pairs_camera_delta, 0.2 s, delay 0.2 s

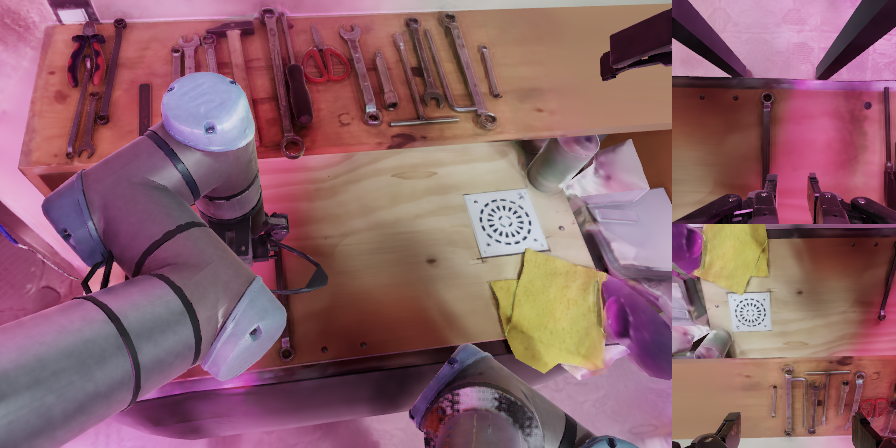R 304 -155 466, -14 -2 99, -99 6 -14, 88. L -134 42 687, -7 46 88, -99 9 -12, 27. Camera 902, 7 -46 -88

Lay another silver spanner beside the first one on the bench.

L: position x=-83 y=-117 z=-42 rotation rx=+0.1 ry=-0.5 rz=-0.9 grip=+1
